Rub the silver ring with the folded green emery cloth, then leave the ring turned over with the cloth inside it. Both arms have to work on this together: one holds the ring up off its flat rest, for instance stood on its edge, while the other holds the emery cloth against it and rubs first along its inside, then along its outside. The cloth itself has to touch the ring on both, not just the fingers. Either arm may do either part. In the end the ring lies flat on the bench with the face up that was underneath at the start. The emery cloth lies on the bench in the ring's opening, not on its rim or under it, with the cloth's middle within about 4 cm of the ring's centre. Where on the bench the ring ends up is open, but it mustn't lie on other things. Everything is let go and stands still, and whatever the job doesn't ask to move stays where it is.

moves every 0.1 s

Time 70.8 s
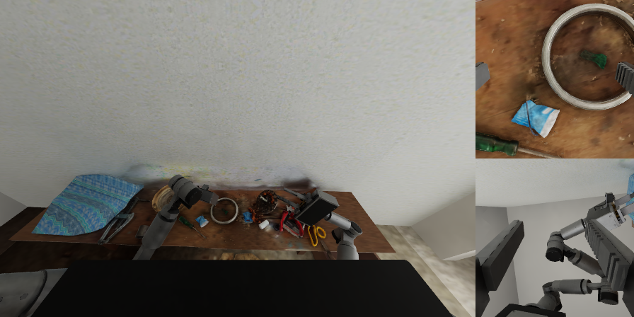C539 R545613335410470531467594495045e576632254 L463654354514591539594501466091e427626276 E500539

done
